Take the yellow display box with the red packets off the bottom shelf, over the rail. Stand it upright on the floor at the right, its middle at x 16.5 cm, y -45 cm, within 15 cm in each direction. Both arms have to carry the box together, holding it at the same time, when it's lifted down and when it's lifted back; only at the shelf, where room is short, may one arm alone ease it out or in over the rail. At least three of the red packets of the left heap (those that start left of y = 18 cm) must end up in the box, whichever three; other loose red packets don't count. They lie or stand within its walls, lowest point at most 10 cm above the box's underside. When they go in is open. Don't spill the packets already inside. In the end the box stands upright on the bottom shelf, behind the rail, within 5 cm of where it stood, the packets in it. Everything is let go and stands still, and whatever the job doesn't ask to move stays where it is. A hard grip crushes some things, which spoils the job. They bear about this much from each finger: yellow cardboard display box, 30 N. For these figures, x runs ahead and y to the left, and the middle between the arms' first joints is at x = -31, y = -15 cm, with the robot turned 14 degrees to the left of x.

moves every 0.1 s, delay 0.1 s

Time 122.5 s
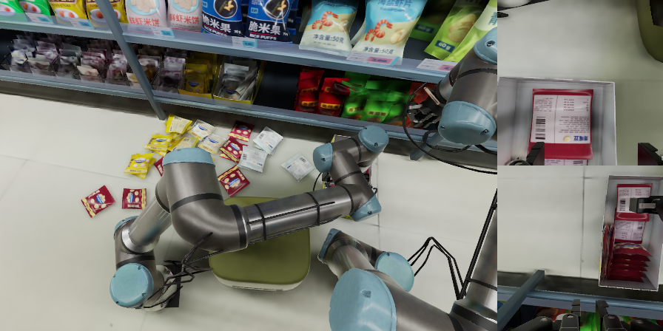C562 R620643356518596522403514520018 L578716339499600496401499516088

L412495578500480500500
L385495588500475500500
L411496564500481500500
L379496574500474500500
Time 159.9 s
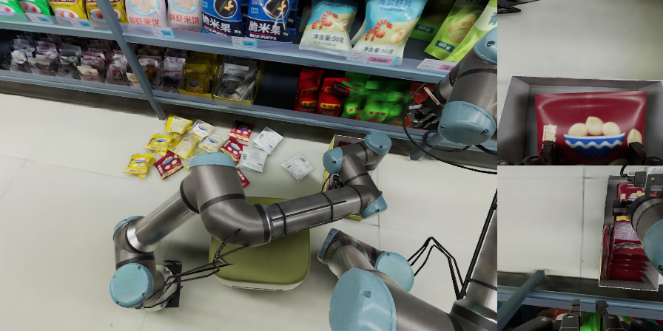C562 R620643356518596522403514520018 L589732335497599485402500520071

L500503501500500500518
L500502500500500500518
L500501500500500500518
hold
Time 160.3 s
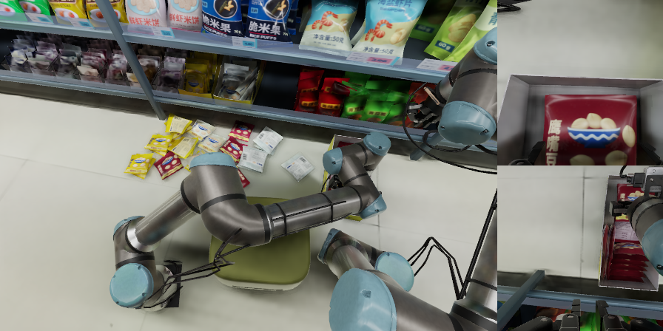C562 R620643356518596522403514520018 L590732335497599485402500520087

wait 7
L500494500501500500500
L500488501502500500500
L500482501504500499500
L500476500504500499500
L501472500505500498500
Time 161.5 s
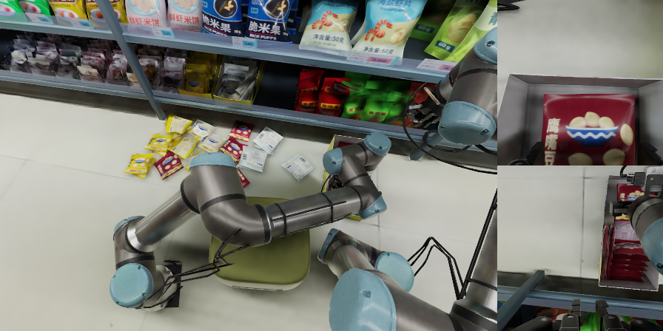C562 R620643356518596522403514520018 L589731336497599486402499520088

L500476500505500499500
L500475500505500499500
L500475500505500499500
L500474500505501499500
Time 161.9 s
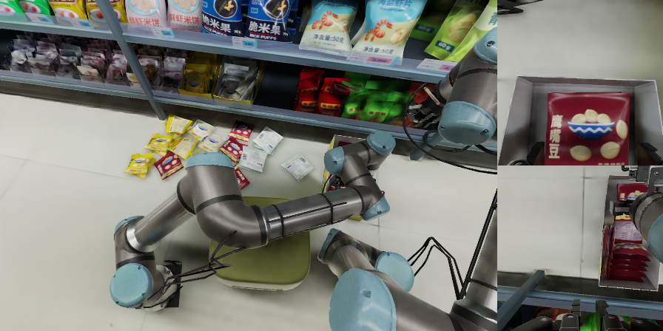C562 R620643356518596522403514520018 L590726336498599490402500520088

L500473500505501499500
L500472500505500499500
L500475500505500499500
L501480500503500499500
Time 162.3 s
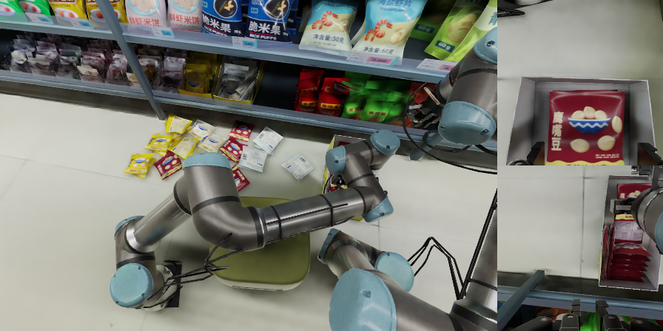C562 R620643356518596522403514520018 L589721336498600494402499520088

L501485500
L501490499
L501492499
L501494499
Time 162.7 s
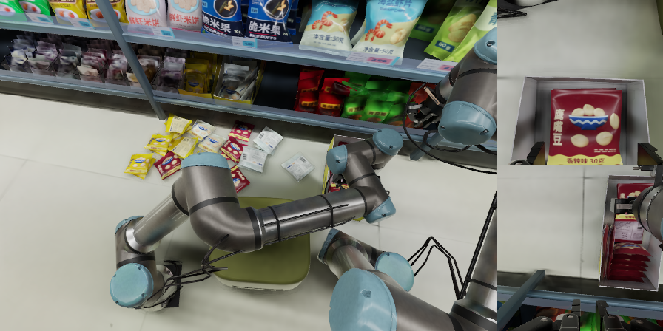C562 R620643356518596522403514520018 L589718336498600496402499520088

L501495500
L501497500
hold
hold
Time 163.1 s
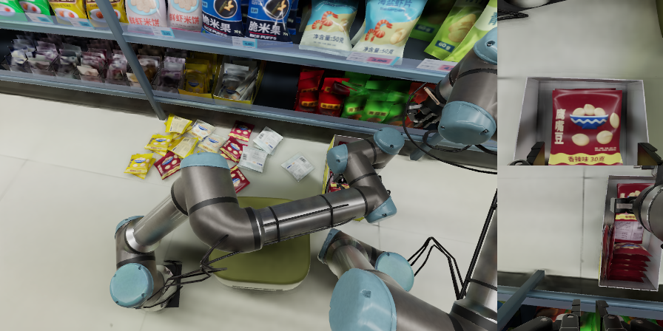C562 R620643356518596522403514520018 L590716336499600496402500520088

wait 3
L497501508504500499500
L490498529513501497500
L480493555525502494500
L469484576535503492500
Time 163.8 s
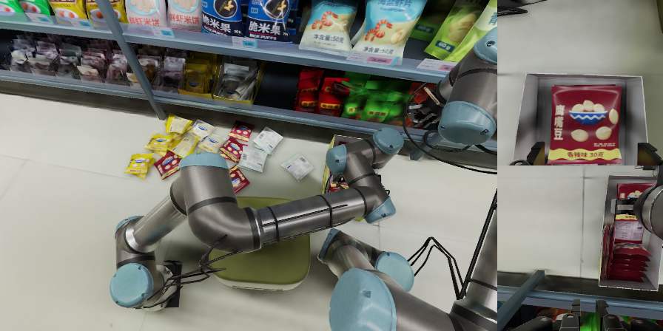C562 R620643356518596522403514520018 L589716338500600500402500520088

L461477585539502492500
L462476574534501493500
L471481553525500495500
L480487532515500497500
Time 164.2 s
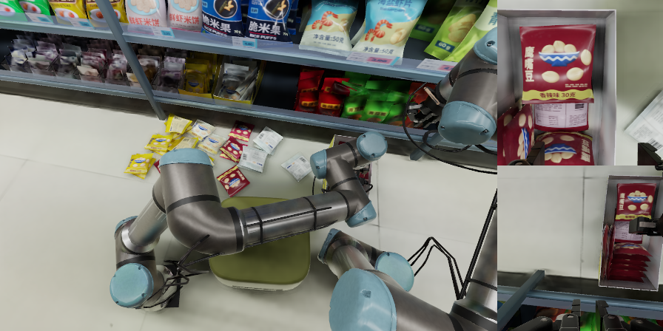C562 R620643356518596522403514520018 L582712356507596528403500522088

L489493517508499499500
L494497508504500500500
L497499504
L498500502
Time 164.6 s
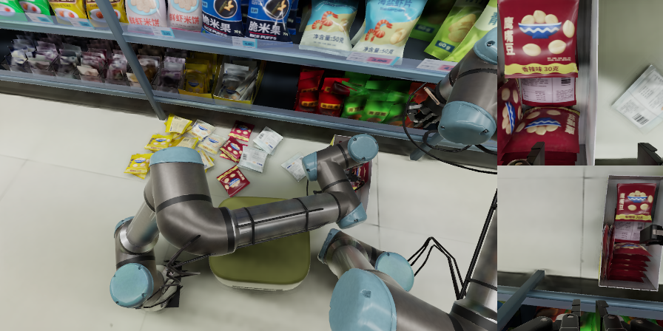C562 R620643356518596522403514520018 L578709362508592538402500522088

hold
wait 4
R500506498
R500523494498500501500
R501548486496501503500
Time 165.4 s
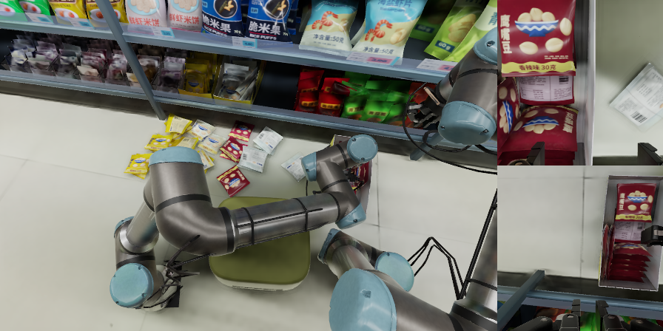C562 R620644356518596522403514520018 L578709363508592538403499522088

R500577477493501505500
R498605466491501506500
R493628455489502508500
R493604462491501507500
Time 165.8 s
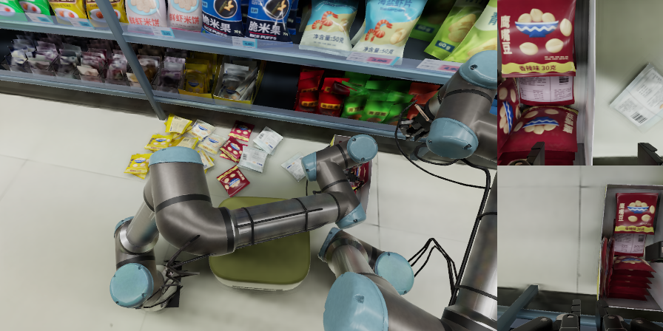C562 R620660352515597517403511520018 L578709362508592538403499522088

R488614455490502508500
R483619449490502508500
R486594458492501507500
R481600453492502507500
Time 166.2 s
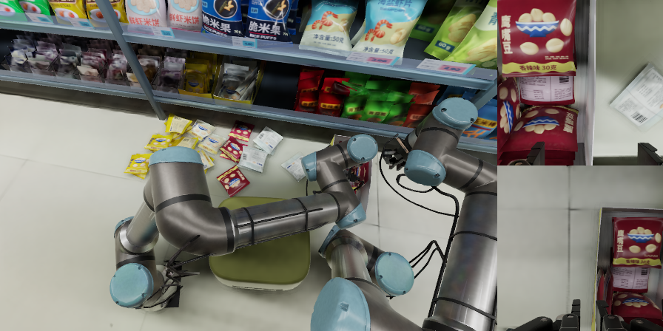C562 R617687341509599509402507520018 L578709362508592538403500522088

R478596452493501507500
R477591453493502507500
R480574461495501506500
R485551473496501504500
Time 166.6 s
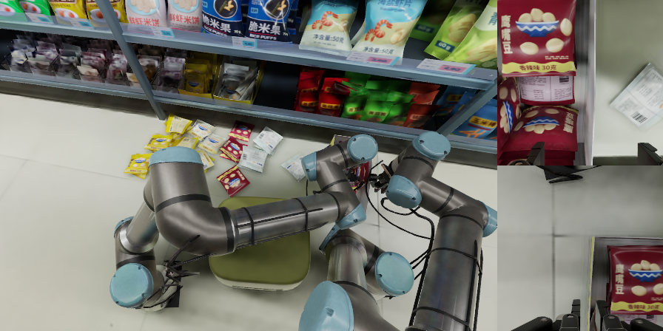C562 R612710330503600502402502521018 L578709362508592538403500522088

R491530484498501502500
R495516491
R498508496
R499504498
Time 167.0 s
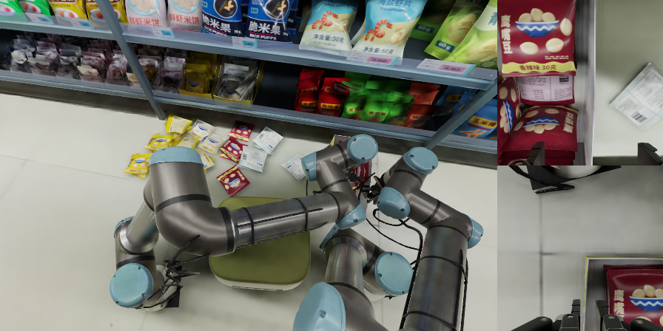C562 R609720325500600500402500522018 L578709362508592538403500522088

R500502499
hold
hold
hold
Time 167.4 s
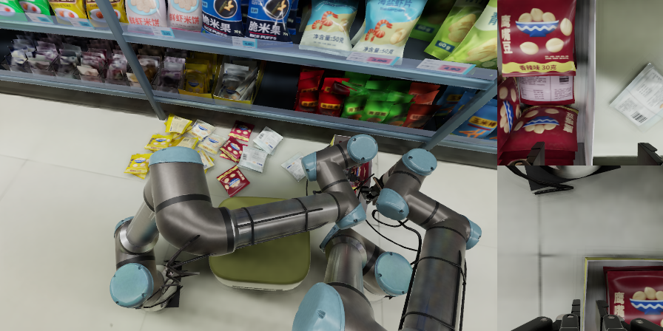C562 R609721324500600500402500522018 L578709362508592538403500522088

hold
R500502500 L500505502500500500460
R500505500 L501511505500500500460
R500508500 L501516507500500500460
R500510500 L501519508
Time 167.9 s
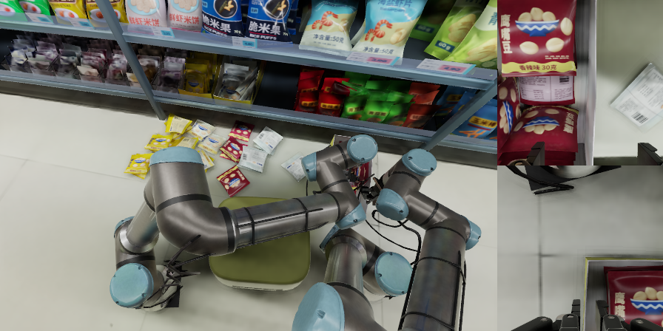C562 R609721324500600500403500522018 L578710363508592538403500522084

R500511500 L501520508500500500460
R500510500 L501517507500500500460
R499511500 L501516507500500500468
R499512500 L501515506500500500470
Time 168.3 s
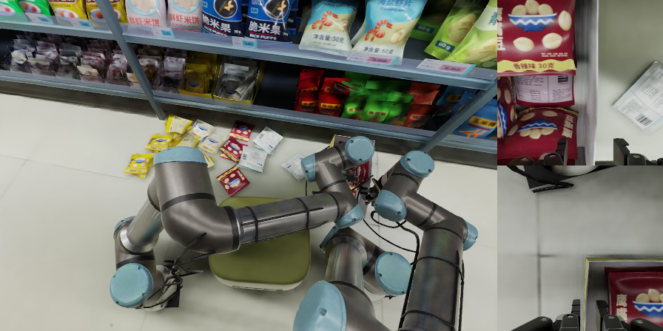C562 R609723324500600500403500522018 L579715365508592538403500522046

R499513500 L501514506500500500472
R499514500 L501513506500500500483
R500513500 L501512505
R500512500 L500511505
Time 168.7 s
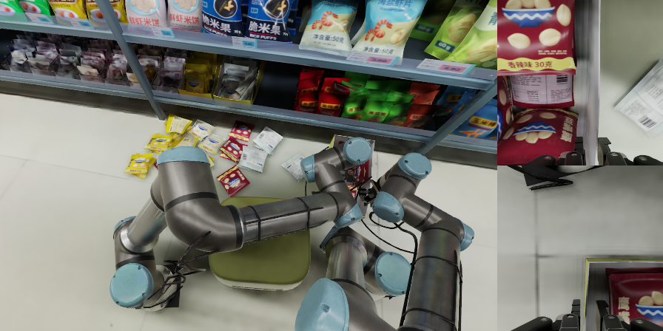C562 R609726324500600500403500522018 L579718366508592538403500522017

R500511500 L500510504
R500510500 L500510504
R500509500 L500509504
R499508500 L500508503
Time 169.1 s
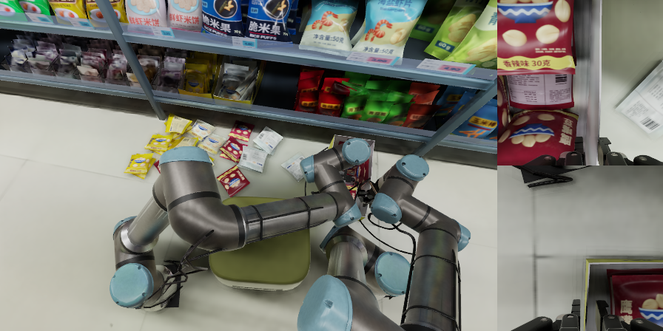C562 R609729324500600500403500522018 L579720367508592538403500522017

R499508500 L500507503
R499507500 L500506502
R499506500 L500506502
R500506500 L500505502
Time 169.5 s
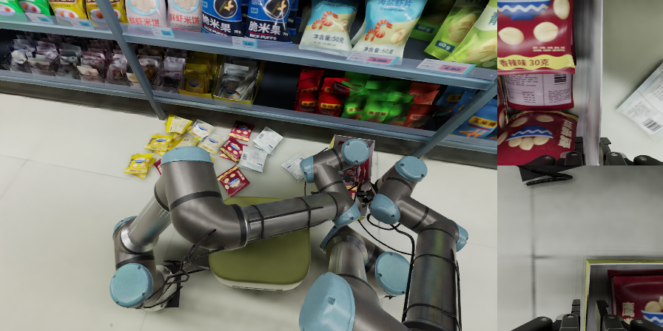C562 R609731324500600500403500522018 L579722368508592538403500522017

R500505500 L500505502
R500505500 L500504502
R500505500 L500504502
R500505500 L500504502
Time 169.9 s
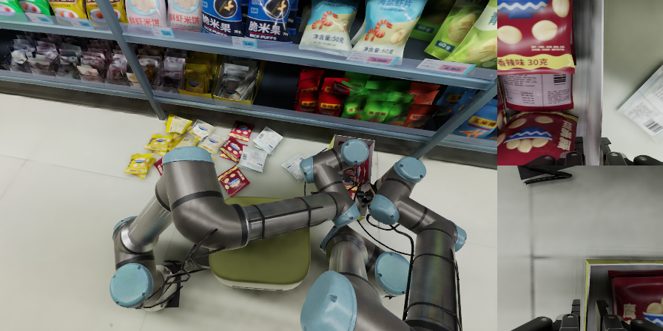C562 R609732324500600500403500522018 L579723368508592538403500522017

R499505500 L500504502
R499504500 L500504502
R499503500 L500503502
R499503500 L500503502
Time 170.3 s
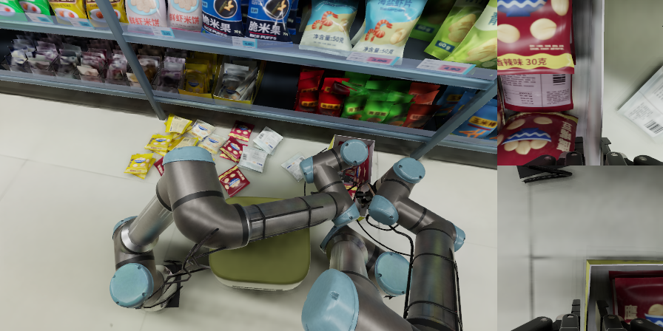C562 R609733325500600500403500522018 L579724369508592538403500522017

R500504500 L500503502
R500504500 L501503501
R500503500500499501492 L501502501500500500493
R500502500500499501492 L501501501500500500493
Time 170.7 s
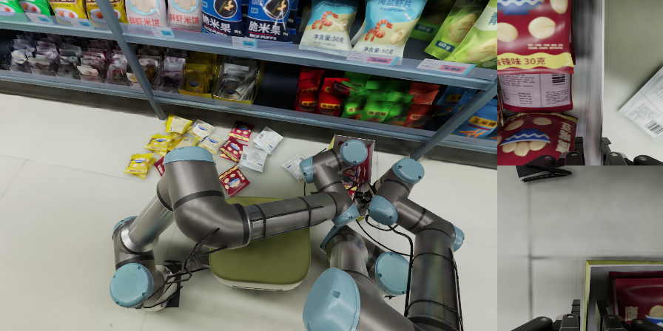C562 R609734325500600500403500522018 L579725369508592538403500522017

R500501500500499501492 L501500501500500500493
L500500501
hold
hold
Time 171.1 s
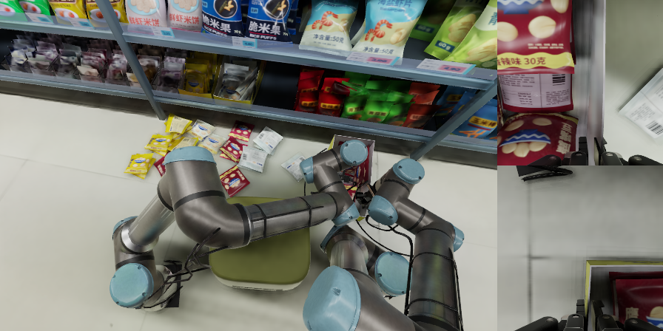C562 R609734325500600500402500522010 L580725369508592538403499522010

hold
hold
R500500500500500500509 L500500500500500500508
R500500500500500499509 L500500499500500500508
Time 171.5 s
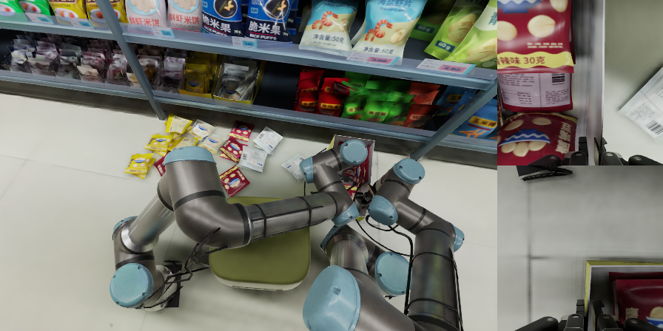C562 R609734324499600500402499521010 L579725369508592538403499522010

R500500500500500499509 L500500499500500500508
R500500500500500499509 L500500499500500500508
L500500499500500500505
hold
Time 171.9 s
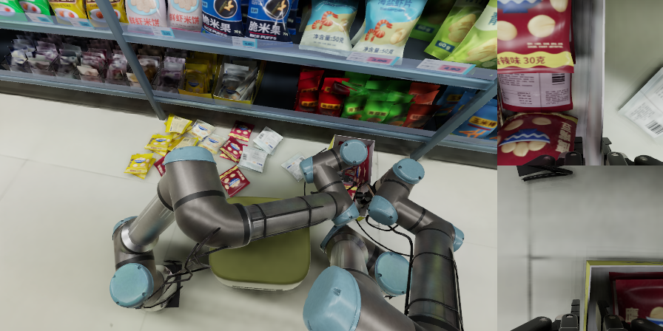C562 R609734324500600500402500521019 L579725369508592538403499522018

R500500500500500500492 L500499500500500500491
R500500500500500500492 L500499500500500500491
R500500500500500500492 L500499500500500500491
hold
